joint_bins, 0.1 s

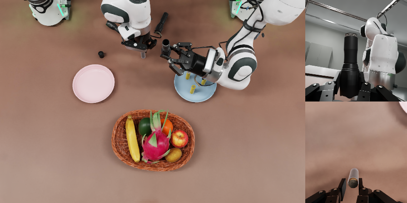R joints 30 24 32 -125 -19 144 90, 251 -29 71, 0 0 -100, -25 -97 1, 28. L joints -9 32 -14 -126 -101 81 147, 386 68 274, -23 -91 35, -94 30 16, 38. Camera 856 33 1050, -33 -2 -94, 0 100 -2

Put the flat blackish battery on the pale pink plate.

128 128 128 128 128 128 128 80 128 128 128 128 128 128 128 0
